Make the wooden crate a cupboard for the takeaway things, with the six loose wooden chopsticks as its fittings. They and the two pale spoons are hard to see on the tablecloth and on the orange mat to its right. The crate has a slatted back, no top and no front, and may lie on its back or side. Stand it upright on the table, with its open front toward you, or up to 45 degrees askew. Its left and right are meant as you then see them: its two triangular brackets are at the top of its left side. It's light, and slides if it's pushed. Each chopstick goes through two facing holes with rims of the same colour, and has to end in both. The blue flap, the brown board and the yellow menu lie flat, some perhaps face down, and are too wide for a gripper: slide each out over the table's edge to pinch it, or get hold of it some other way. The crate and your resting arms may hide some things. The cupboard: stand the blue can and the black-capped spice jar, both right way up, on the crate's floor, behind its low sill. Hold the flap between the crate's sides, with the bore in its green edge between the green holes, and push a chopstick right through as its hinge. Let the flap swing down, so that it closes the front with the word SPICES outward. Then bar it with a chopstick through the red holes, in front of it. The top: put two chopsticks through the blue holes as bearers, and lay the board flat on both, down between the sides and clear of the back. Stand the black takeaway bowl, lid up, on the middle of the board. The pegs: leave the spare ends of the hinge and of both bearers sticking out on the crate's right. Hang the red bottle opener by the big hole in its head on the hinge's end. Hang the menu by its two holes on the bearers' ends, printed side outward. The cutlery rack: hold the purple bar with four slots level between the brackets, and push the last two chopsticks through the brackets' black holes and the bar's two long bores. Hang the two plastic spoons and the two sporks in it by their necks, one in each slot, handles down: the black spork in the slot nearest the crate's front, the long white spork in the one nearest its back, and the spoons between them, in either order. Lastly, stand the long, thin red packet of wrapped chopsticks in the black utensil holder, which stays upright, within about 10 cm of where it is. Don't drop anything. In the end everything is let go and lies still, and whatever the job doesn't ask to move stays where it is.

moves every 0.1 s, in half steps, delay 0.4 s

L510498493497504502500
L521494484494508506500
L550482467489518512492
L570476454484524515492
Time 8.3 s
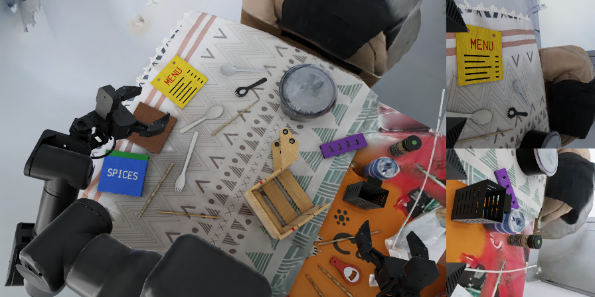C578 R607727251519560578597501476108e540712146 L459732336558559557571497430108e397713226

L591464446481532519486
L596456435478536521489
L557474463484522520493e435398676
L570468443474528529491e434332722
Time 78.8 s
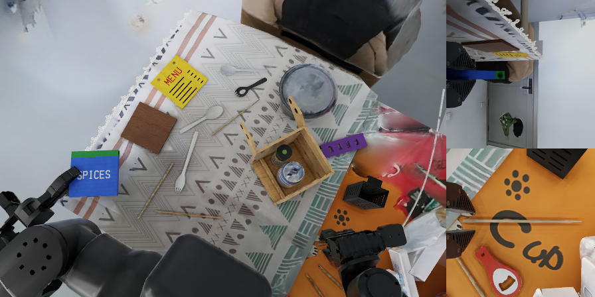C578 R575752235500600500520500402025e611655168 L402736286569499573499400500013e377668196

R498506501
R498510501
R498512501
R500508500
R500508500
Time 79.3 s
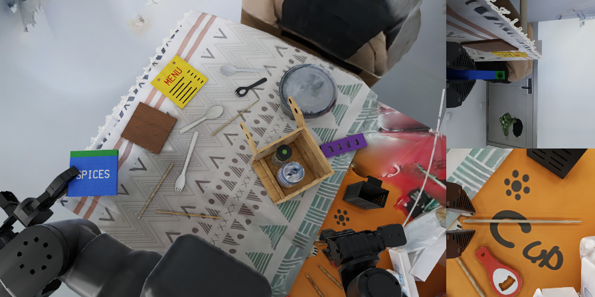C578 R574753235500600500519500402025e611656169 L402736286569499573499400500013e376668197

R500512500
R500512500
R501510497
R502510499
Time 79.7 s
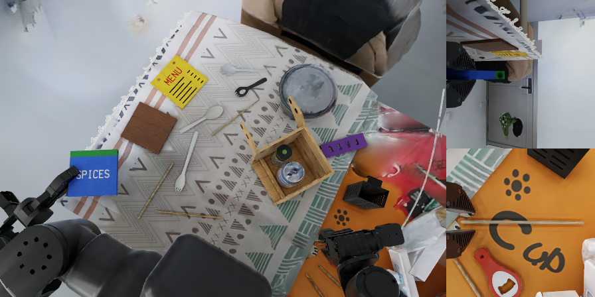C578 R574755235500600500520500402025e611656170 L402736286569499573499400500013e376668197

R499508498
R499506498
R500506500
R500506500
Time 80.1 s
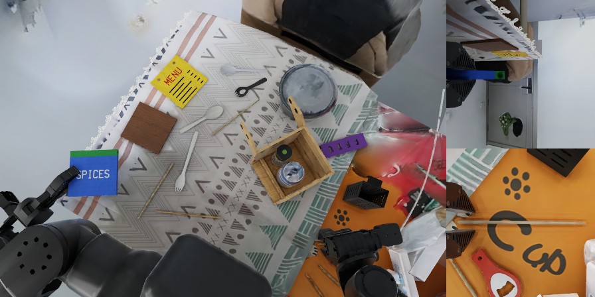C578 R574757235500600500519500402025e611657170 L402735286569499573499400500013e376668197

R500506500
R500506500
R500506500
R500500500
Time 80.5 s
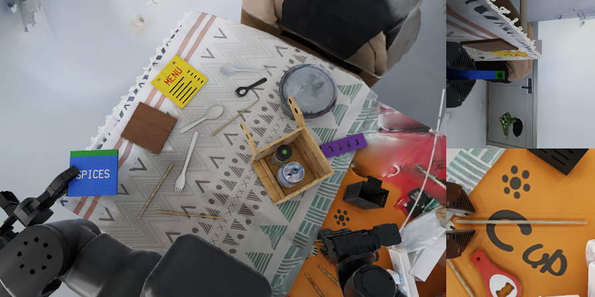C578 R574758235500600500520500402025e611657171 L402735286569499573499400500013e376668197

hold
R500498500
R500496500
hold
R500498500500500500475
R500498500500500500475
R499498498500500500484
hold
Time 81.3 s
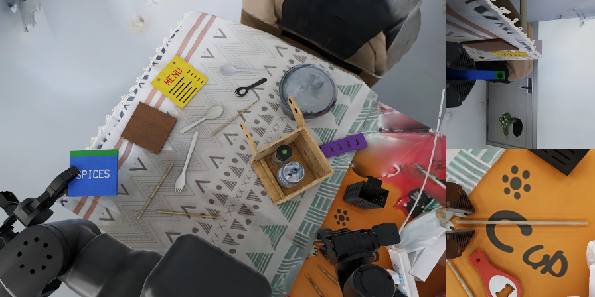C578 R574758235500600499520500402025e611657171 L402735286569499573499400500013e376668197

hold
hold
R500480500
R500462500
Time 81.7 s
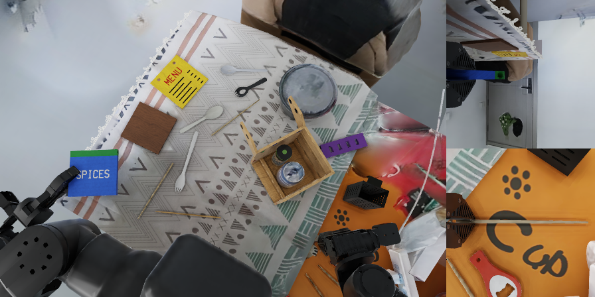C578 R574758235500600500520500402003e611657170 L402735286569499573499400500013e376668197

R502434506
R502416506
R503442508
R503478508
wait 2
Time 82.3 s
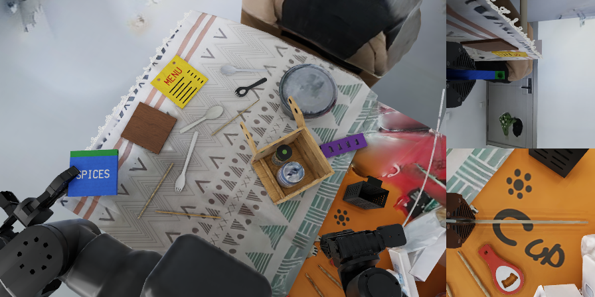C578 R574747234500600498519498402003e611655168 L402735286569499573499400500013e376668197

hold
R497496495498494501497 L512496497497504502490
R492494488496488500497 L526490493494510506490
R485486474489472502497 L555474486486522511490
R479480461485460503497 L580464479478534517490
R478476452483452504497 L601450472474544519490e469386532
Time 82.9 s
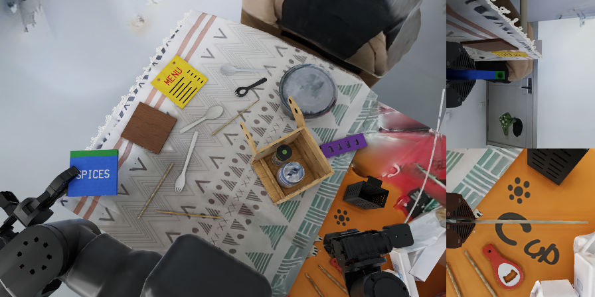C578 R574744234499600499521499402003e610653166 L403735286569500572499400501013e375665197

R472474446481444503497 L614444467471548521490e468376550
R471472445481442503497 L621444462468550523490
R469470444482440505497 L620444460469552525490
R471472447482440505497 L618444462472552523490
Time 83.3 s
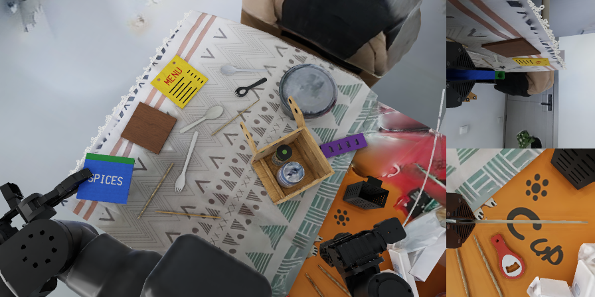C578 R569741226499599488547490412003e610652165 L418730283582518555512402514013e372652200

R474474453483440504497 L618446462473552520490
R482476464489442505497 L618460469480548513490
R495474474494442506497 L617472474487544506490e480490639
R506478491501442509497 L617488489496536491490e481532643
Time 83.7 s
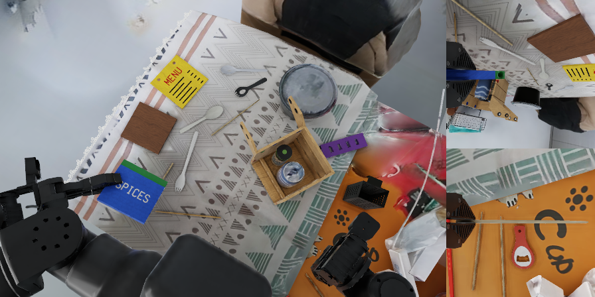C578 R564735213505596474579480442003e611651167 L442719276590541518535411528013e367632216

R512480500505442511497 L617502493502534482490
R521482515511444514497 L617520508510526467490
R529484526518446517497 L617532522518518455490
R537484538522448519497 L614546521521514451490
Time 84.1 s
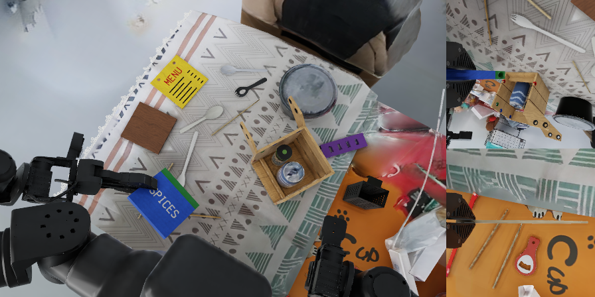C578 R561730207512595472597483483003e612647171 L467712271589544486546415525013e364631242

R538484540522450519497 L614550521520514449490
R533486543519460514497 L596544523515510461490
R524486541515468509497 L580538524513506475490
R509490540510480505497 L553522523507504488490
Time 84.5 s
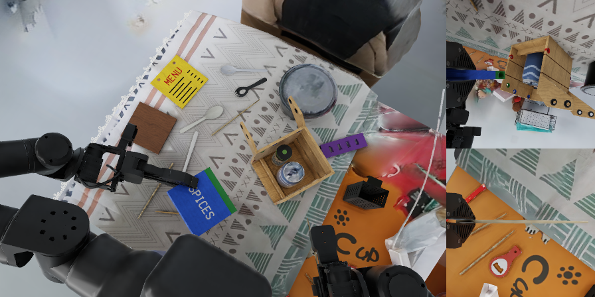C578 R565727211507599487597496523003e611645168 L492717275595518475520402509013e369651272

R497492540507490503497 L535512518
R490498533 L521504517
R489500526 L515500512e503510501
R491500515 L507500510e497506495
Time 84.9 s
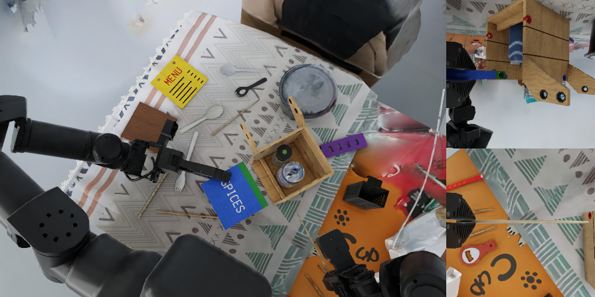C578 R570725219500600499589500546003e611644166 L509723278595499470499400500013e383667292

R495502508e501484516 L500500504
R498502504e501486509
R502498503
hold
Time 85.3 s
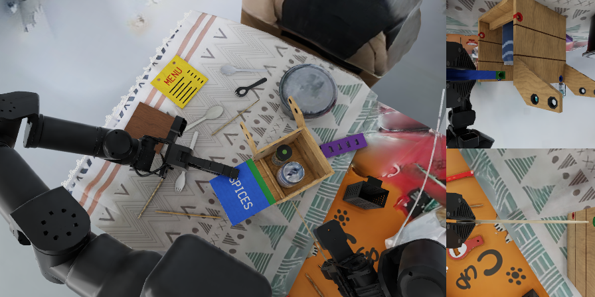C578 R568724224499600500588501548003e611642171 L512724281596499470499400500013e386670294

hold
hold
hold
L504504502499498503490
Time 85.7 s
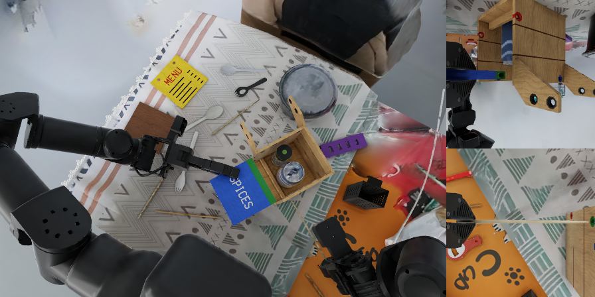C578 R568725224499600500588501547003e612640172 L512724281596499470499400500013e386670294

L507508503
L509502503
L512500504
L512500507
L512500507
L513498508
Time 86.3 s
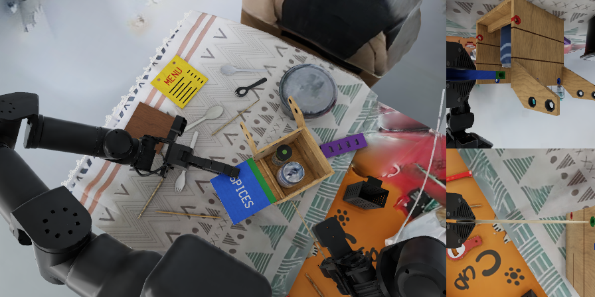C578 R568725224499600500588501547003e612640172 L513725281596500471500400500013e386670294

L513498508
L513498508
L513498508
L512498507
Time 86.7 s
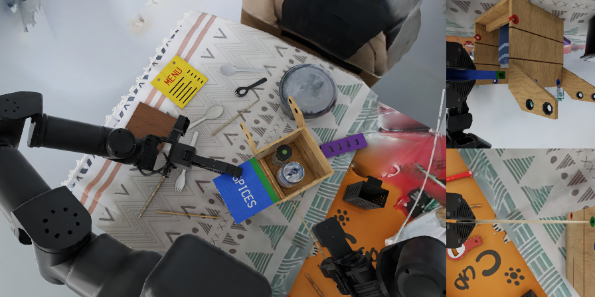C578 R568725224499600499588501547003e612640172 L515725282596501471501400500013e388671295

L512498507
L513498508
L512498507
L512498507
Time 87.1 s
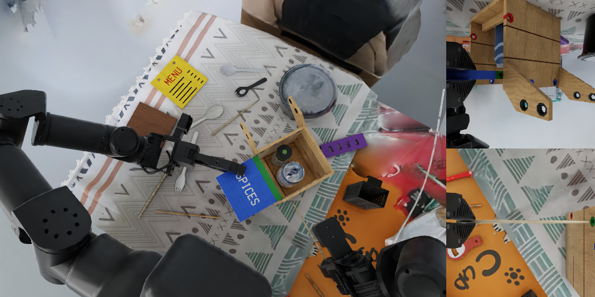C578 R568725224499600499588501547003e612640172 L517725283596500471500400500013e389672296

L514498507
L512496507
L512498507
L513498508
